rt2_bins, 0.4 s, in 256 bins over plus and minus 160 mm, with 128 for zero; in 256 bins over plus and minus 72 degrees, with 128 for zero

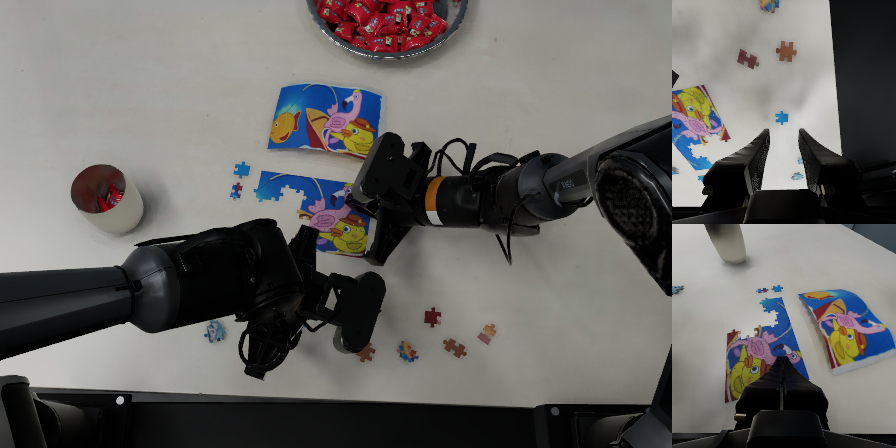R 294 -26 13, 27 67 -69, 92 -38 -1, 0. L 138 52 44, -1 3 -100, -95 30 2, 37. Camera -1 -4 704, 36 1 -93, 2 -100 0

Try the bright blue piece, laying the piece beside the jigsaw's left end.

0 128 128 128 128 128 128 255 128 128 126 128 128 128 158
